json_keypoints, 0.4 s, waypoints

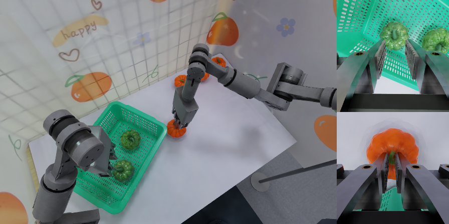R 479 -28 66, 3 11 -99, -99 17 -1, 9. L 439 250 166, 1 0 -100, 86 -51 1, 27. Camera 239 162 775, 39 -23 -89, -52 -86 0
{"right": {"points": [476.3, -41.3, 184.8, 493.7, -30.7, 65.6, 465.2, -25.8, 65.4]}, "left": {"points": [438.3, 250.1, 285.5, 459.0, 238.0, 165.6, 418.8, 261.7, 165.4]}}

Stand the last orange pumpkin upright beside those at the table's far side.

{"right": {"points": [476.2, -42.3, 189.5, 489.1, -31.0, 70.3, 469.4, -27.7, 70.2]}, "left": {"points": [438.3, 250.1, 285.5, 460.2, 237.4, 165.7, 417.7, 262.4, 165.4]}}
